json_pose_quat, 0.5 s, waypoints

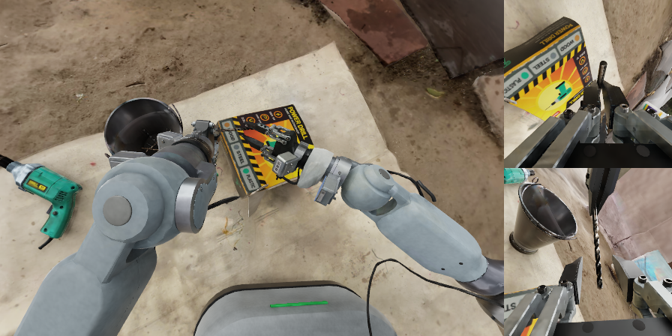R 482 148 346, 51 83 -24, 61 -14 78, 36. L 472 217 366, 56 -22 -80, 82 3 57, 6. Camera 298 201 852, 18 -12 -98, -2 -99 12
{"right": {"position": [0.482, 0.148, 0.346], "rotation": [0.026, -0.438, -0.655, -0.615], "gripper": 0.036}, "left": {"position": [0.472, 0.217, 0.366], "rotation": [0.287, 0.685, 0.656, 0.133], "gripper": 0.006}}

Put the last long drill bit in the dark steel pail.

{"right": {"position": [0.455, 0.104, 0.355], "gripper": 0.037}, "left": {"position": [0.477, 0.245, 0.362], "rotation": [0.259, 0.708, 0.641, 0.145], "gripper": 0.000}}
